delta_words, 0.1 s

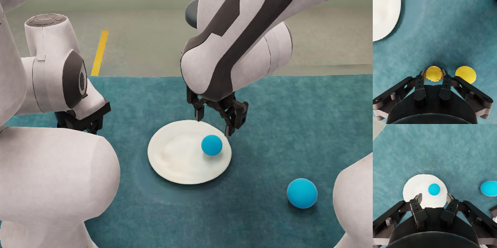R 62 601 567, 0 100 0, 79 0 -61, 69. L -243 677 566, 0 100 -4, -68 -3 -73, 42. Camera 705, 0 73 69, 100 0 0

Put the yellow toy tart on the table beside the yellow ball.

R down 7 away 1 tipaway 0 open 1 L away 1 tipaway 0 open 22
